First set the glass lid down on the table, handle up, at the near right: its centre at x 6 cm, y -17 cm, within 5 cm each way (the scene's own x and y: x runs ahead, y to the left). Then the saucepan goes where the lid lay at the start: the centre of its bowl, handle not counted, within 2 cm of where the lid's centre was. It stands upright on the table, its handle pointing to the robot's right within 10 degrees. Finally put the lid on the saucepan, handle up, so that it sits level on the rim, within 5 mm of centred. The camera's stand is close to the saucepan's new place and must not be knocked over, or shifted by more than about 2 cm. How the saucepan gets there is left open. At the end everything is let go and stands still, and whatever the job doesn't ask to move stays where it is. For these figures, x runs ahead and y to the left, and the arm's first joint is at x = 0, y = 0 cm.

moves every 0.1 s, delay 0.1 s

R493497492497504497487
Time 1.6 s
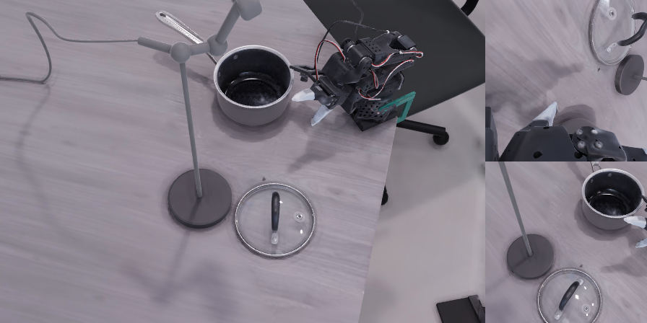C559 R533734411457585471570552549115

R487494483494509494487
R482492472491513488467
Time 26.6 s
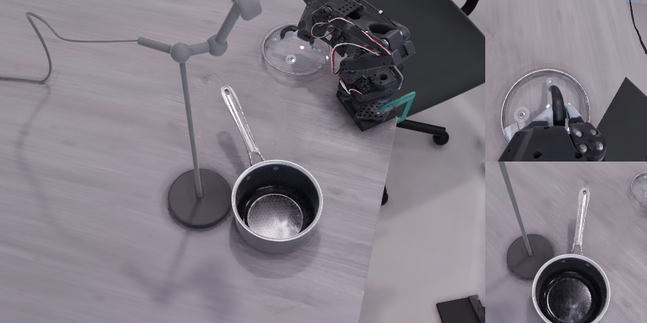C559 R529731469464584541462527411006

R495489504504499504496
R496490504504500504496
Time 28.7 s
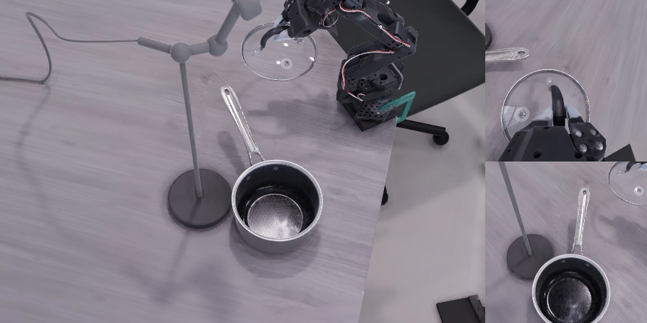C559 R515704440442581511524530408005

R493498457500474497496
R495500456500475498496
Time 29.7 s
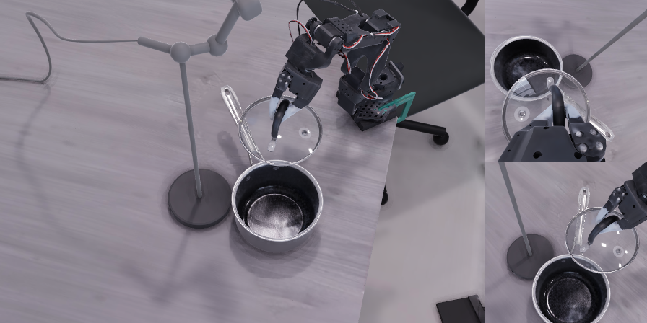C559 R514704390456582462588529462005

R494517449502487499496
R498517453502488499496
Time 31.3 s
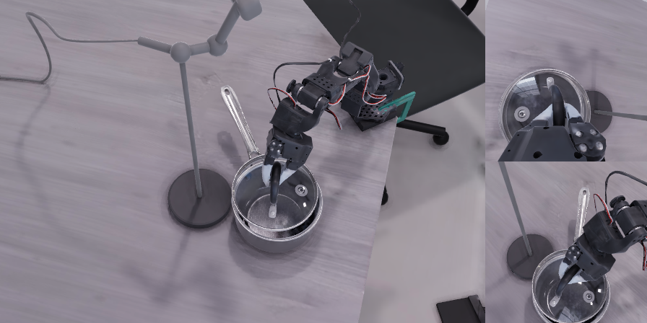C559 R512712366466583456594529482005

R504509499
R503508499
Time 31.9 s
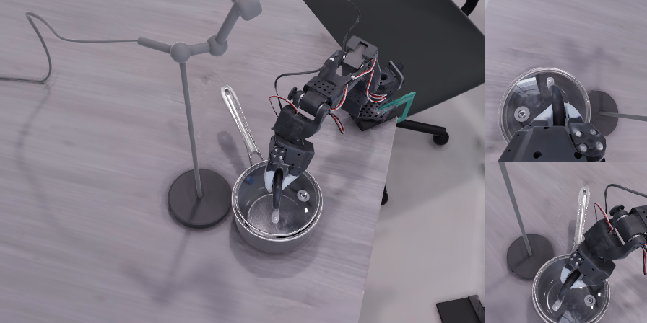C559 R513717366467583455594529483005

R501505501
R501507501
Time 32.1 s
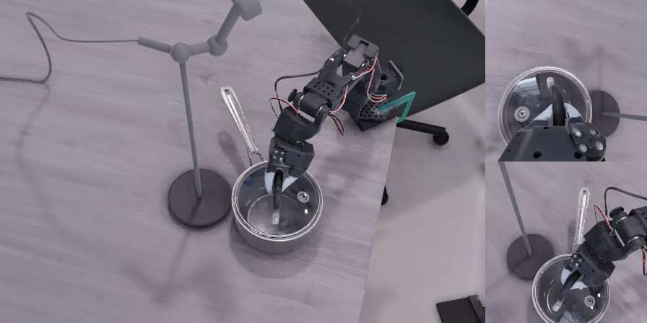C559 R514718366466582454594529483005

R501506501
R501506501
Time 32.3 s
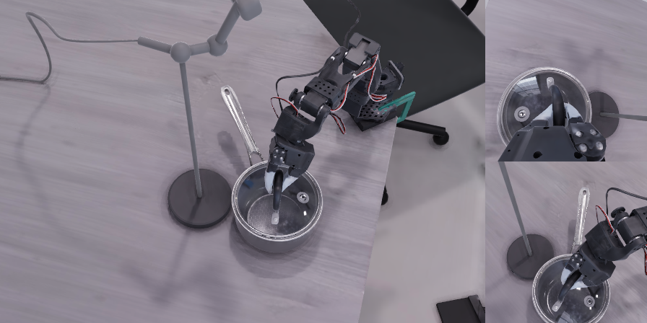C559 R514717366465581453594530482005

R501506501
R501506502
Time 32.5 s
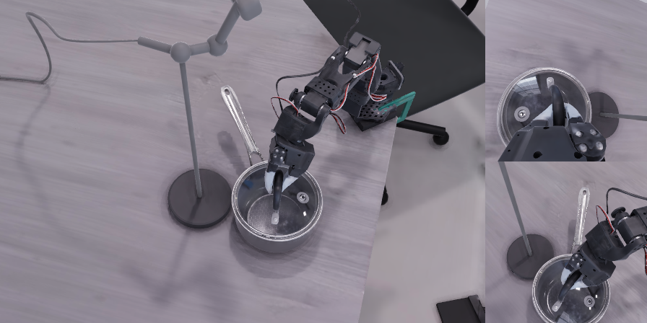C559 R514717366465581453594530482005

R501506501
R501506501503500499496
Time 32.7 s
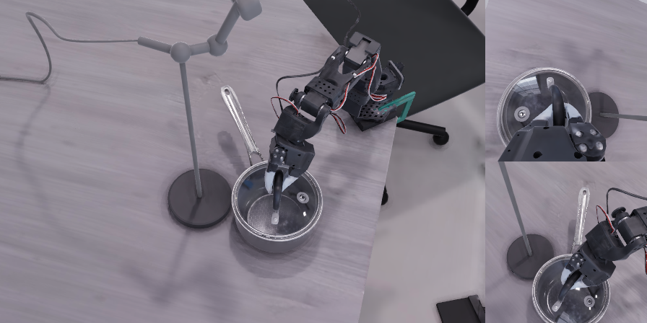C559 R514717366465581452594530482005

R500505501
R500505501
R501503501
R500502501
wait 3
R500501500500500500528
R500501500500500500528
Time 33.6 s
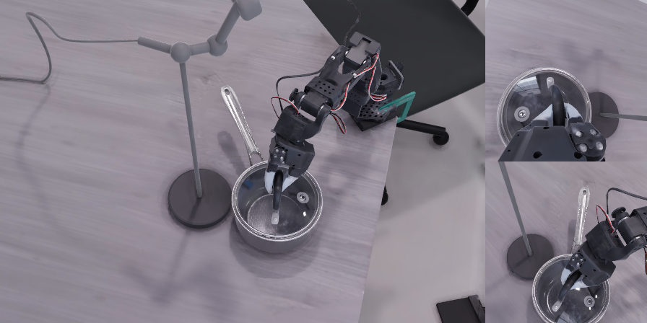C559 R514718366465581453594530482008

R500501501501500499522
R500500500500500500506
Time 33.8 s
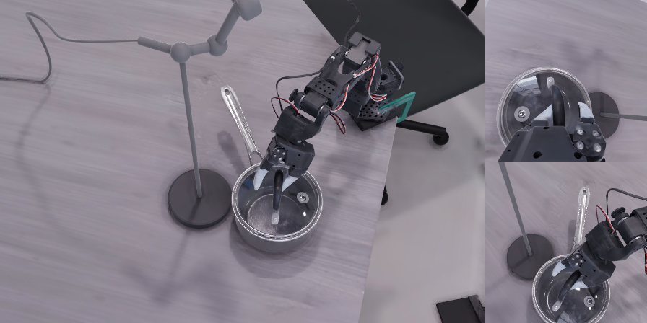C559 R514718366465581453594530482029

hold
hold
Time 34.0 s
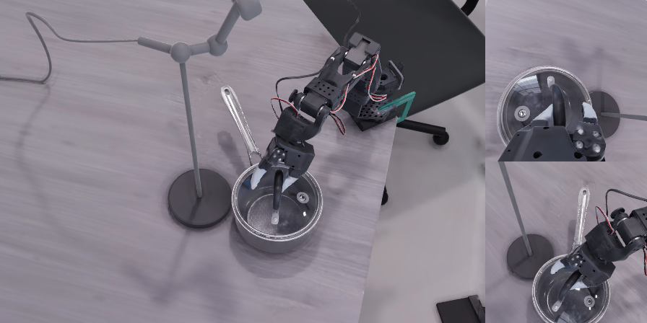C559 R514718366466582453594529482032

hold
R503500500500499500506
R506500500500498500506
R508493503499498500505
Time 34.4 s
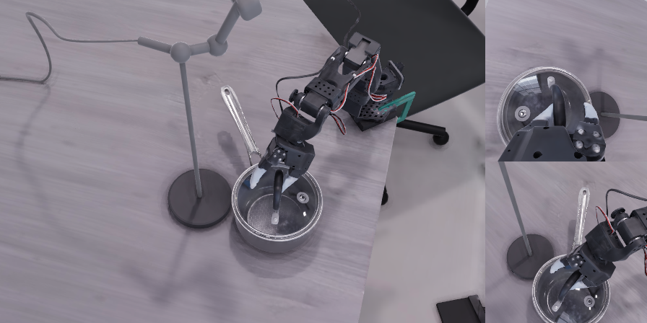C559 R514718366466581453594530483035

R509487507
R511481513500499500505
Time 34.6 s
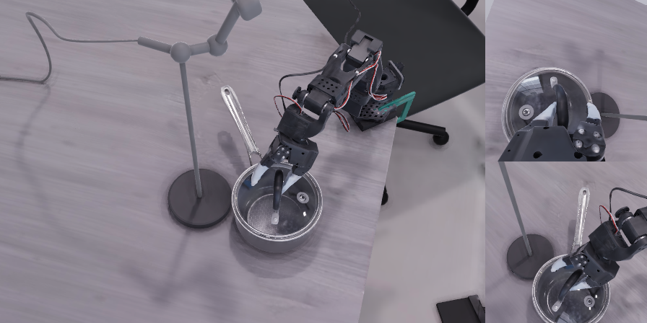C559 R515716367466580452594530483038

R514481517500499500505
R513485517500500500510
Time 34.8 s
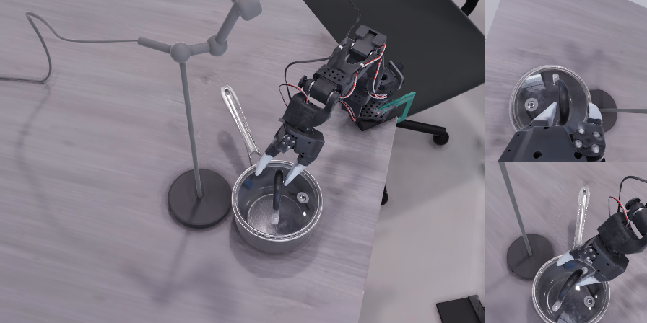C559 R518712370466581452594530484041

R511491514500500500508
R508494510500500500505
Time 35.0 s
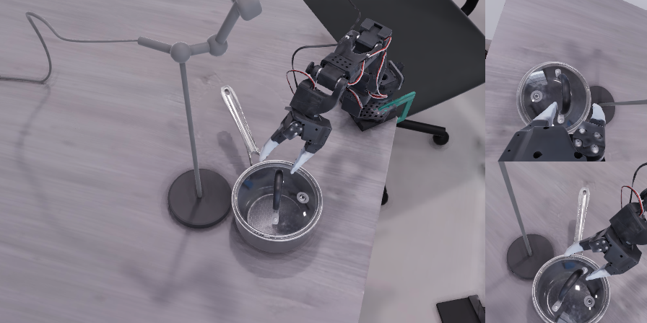C559 R520709373466580451594530484046

R507495508
R506497507
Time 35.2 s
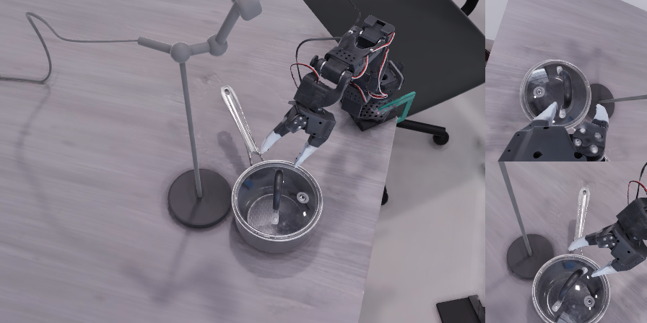C559 R521708375466580451594530484049

R504499505
R504499505
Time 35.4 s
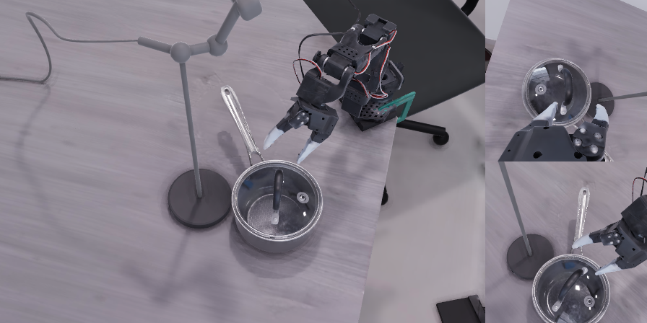C559 R522707376466580451594530484049

R504498506
R504497506
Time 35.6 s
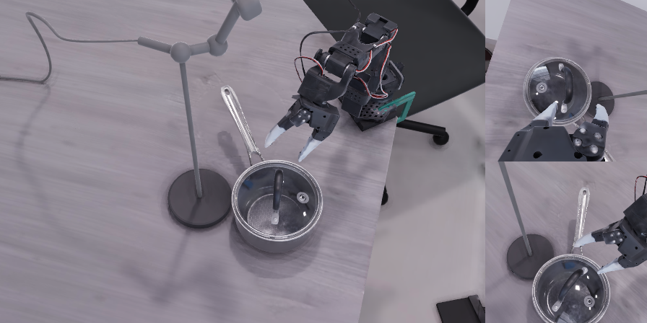C559 R523707377466580451594530484049

R504498505
R503500503
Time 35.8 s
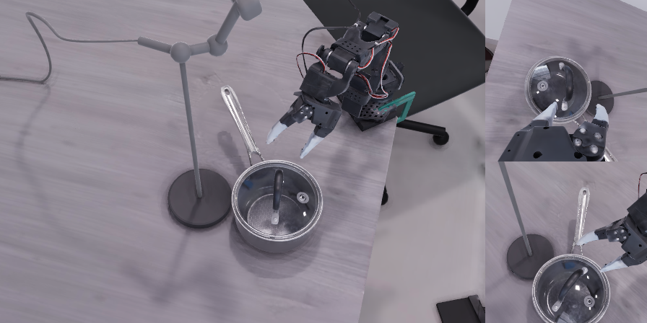C559 R524706378466580451594530484049

R502501502
R501501501
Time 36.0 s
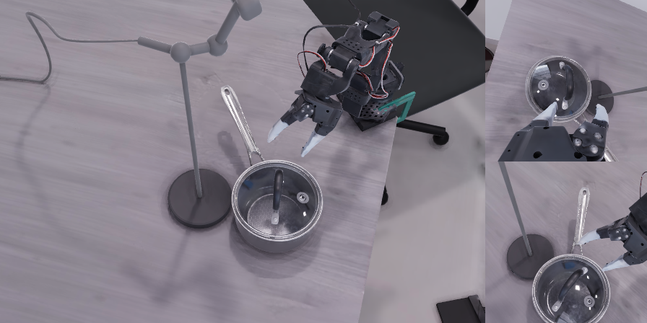C559 R524706378466580451594530484049

R501501501
hold
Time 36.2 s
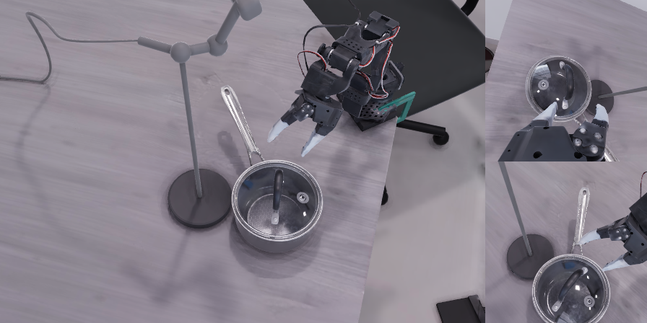C559 R524706378466580451594530484049

hold
hold
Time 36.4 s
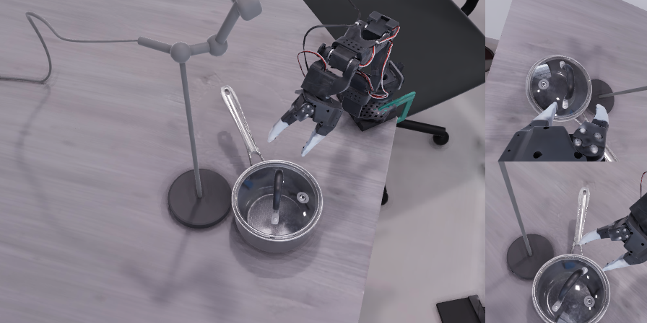C559 R524706378466580451594530484049

hold
hold
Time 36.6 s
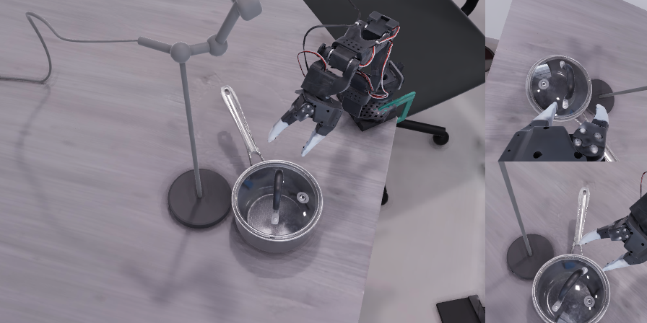C559 R524706378466580451594530484049

hold
hold
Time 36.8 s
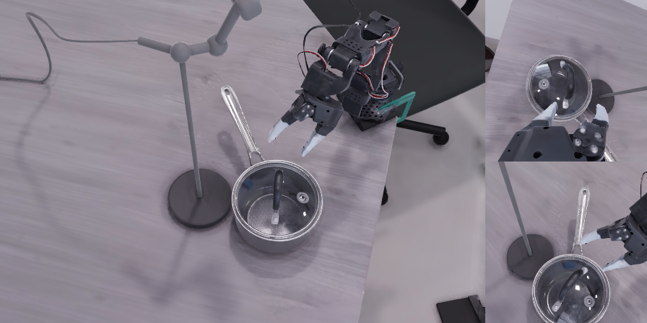C559 R524706378466580451594530484049

hold
hold
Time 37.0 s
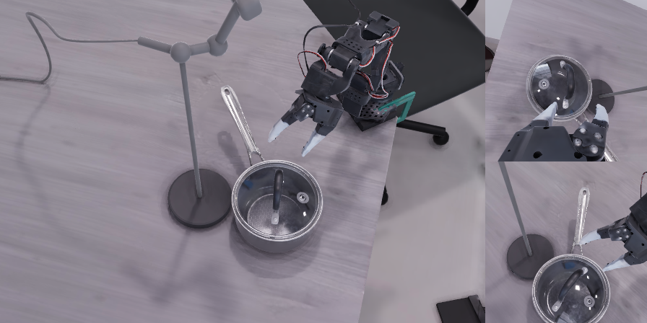C559 R524706378466580451594530484049

hold
hold
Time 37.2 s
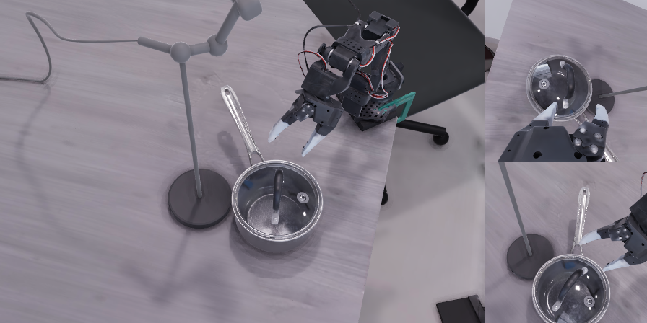C559 R524706378466580451594530484049

hold
hold
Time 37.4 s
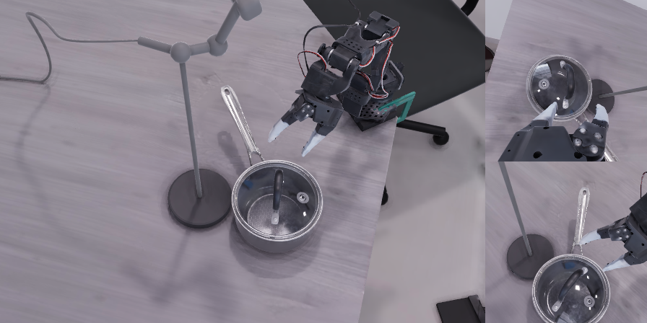C559 R524706378466580451594530484049

done
